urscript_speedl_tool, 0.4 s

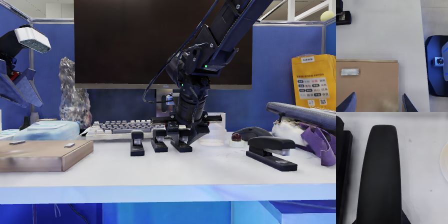R 37 98 563, -11 77 63, 98 -1 18, 31. L -246 -1 394, 70 71 1, 3 -2 -100, 46. Camera 117, 0 4 100, 100 0 0

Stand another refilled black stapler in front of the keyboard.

speedl(in_tool([-0.001, 0.002, 0.000, 0.01, 0.02, -0.01]), a=5) # right
rq_move(136) # right
speedl(in_tool([0.000, 0.000, 0.000, 0.00, 0.00, 0.00]), a=5) # left
rq_move(122) # left
